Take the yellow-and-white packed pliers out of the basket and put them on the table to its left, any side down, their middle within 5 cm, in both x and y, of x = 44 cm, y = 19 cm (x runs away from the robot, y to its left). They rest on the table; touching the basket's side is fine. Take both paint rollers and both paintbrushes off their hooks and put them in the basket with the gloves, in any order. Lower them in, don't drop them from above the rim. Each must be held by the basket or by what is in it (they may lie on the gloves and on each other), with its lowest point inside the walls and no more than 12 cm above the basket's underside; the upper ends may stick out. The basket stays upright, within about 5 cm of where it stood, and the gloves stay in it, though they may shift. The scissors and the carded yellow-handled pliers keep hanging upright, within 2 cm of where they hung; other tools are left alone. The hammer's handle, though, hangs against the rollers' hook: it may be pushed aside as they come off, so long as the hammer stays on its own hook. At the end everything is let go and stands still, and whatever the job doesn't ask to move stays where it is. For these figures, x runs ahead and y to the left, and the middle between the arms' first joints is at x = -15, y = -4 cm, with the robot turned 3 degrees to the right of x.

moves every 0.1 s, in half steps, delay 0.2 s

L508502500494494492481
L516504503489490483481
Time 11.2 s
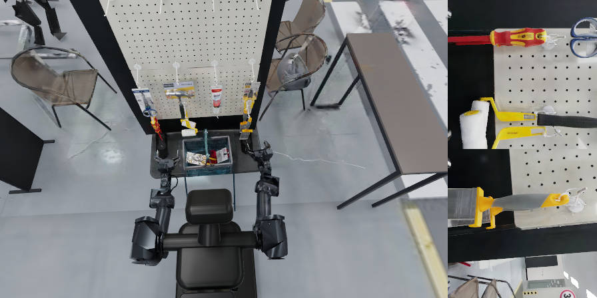C562 R553822439476501597596511524107e554801304 L427813421498489599600501502107e430803282

L534502502479482469485e522502493
L546506502470472459495e530502499
L564500503470474457500
L564498507470474455500
L560496509470472455500e502496554
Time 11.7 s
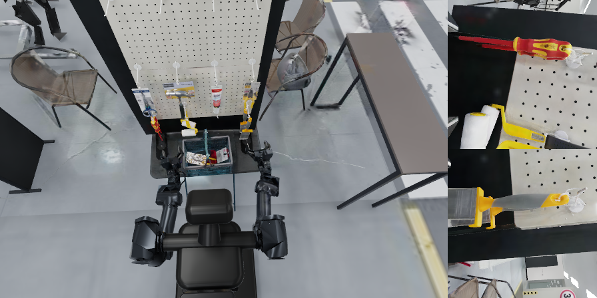C562 R553822439476501597596511524107e554801304 L433816421480511597595479522088e435804283

L560492511470472457500e495494568
L557496513470474457500
L553500514470474457500
L549508512470472457500e498478584
L547510514470472457500e494474586
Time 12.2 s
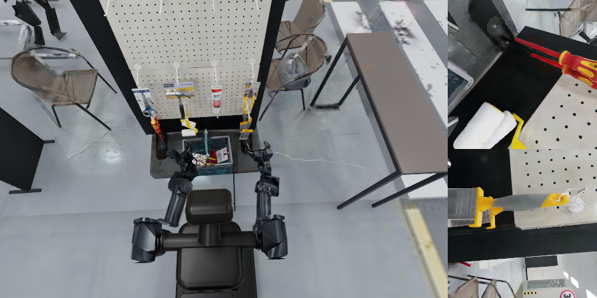C562 R553822439476501597596511524107e554801304 L446819421468552579569455557088e438802296

L539518514470472459500
L537522516470470459500
L537530514468470456500e499462576
L533530514468472456500
L521526513472474463500
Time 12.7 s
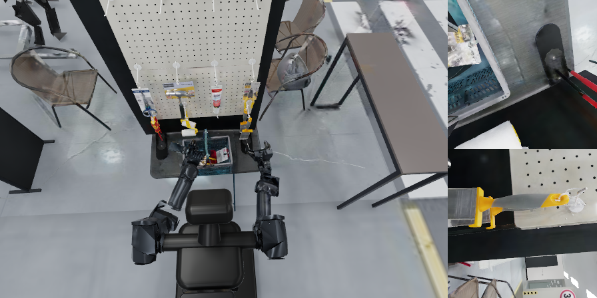C562 R553822439476501597596511524107e554801304 L457827422479584550529456585088e439796315

L522526511474476467500
L516516509483484477500
L510506508491490488500
L506502504496496494500
hold
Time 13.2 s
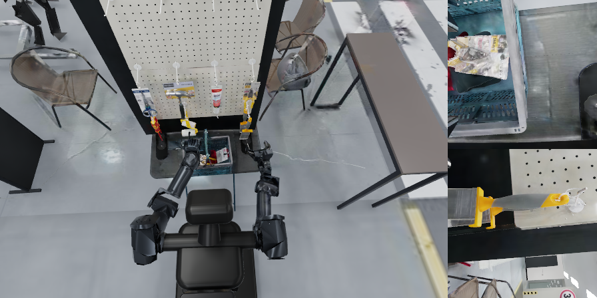C562 R553822439476501597596511524107e554801304 L463834424499596527499473596088e440788328

hold
hold
L500512502
L500524506
L500552504
L500568506498498502500e497488514
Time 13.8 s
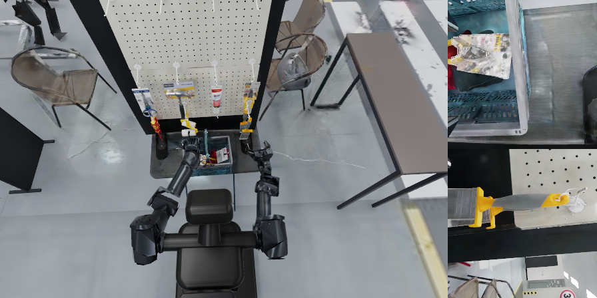C562 R553822439476501597596511524107e554801304 L463835425500596527498473596088e440787329

L500576498e497490512
L494572496
L496564492
L503556488
L504542490
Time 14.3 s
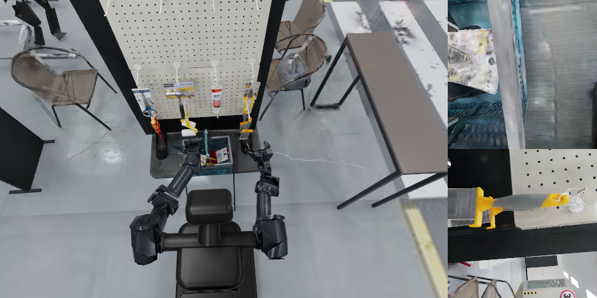C562 R553822439476501597596511524107e554801304 L463852426499596527497473596088e440785331

L500534492
L500522494
L502514496
L502506498e490496506
Le490496506
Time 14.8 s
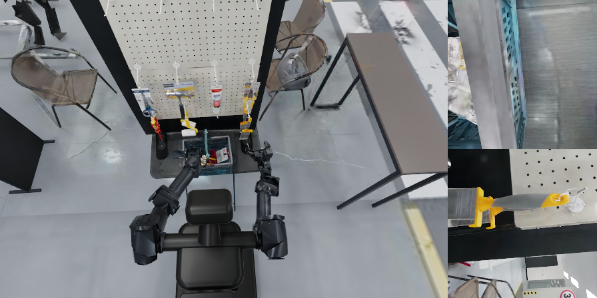C562 R553822439476501597596511524107e554801304 L463861424499597526497474597088e441785331

L496498504
hold
hold
hold
hold
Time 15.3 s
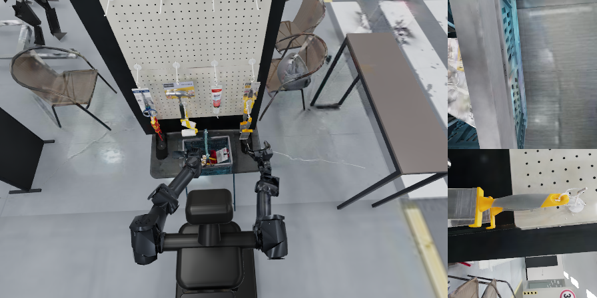C562 R553822439476501597596511524107e554801304 L464862424499597526497474597088e440784332

L500500500500500500460
L500500500500500500460
L500502500500500500460
L500502500500500500460
L500502500500500500460e488492507
L500502500500500500460e484492509
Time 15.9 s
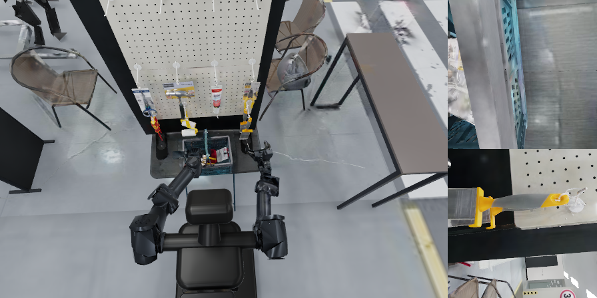C562 R553822439476501597596511524107e554801304 L464862424499597526497474597071e440784332

L496488504
L498478506
L504454510
L505434512
L503418514504502494490
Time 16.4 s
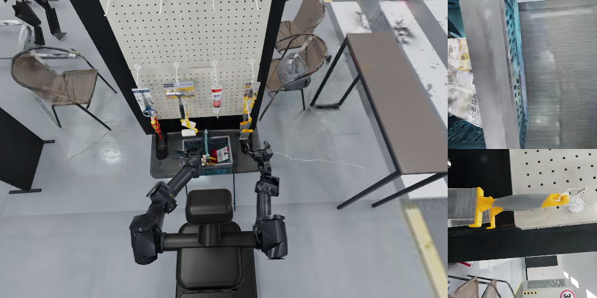C562 R553822439476501597596511524107e554801304 L464860423499597525497475597071e437783334

L500410510502502490490e446490508
L494414506503500488490e442486507
L492416506504500490490
L496442504502500492490
L498462504502500494490
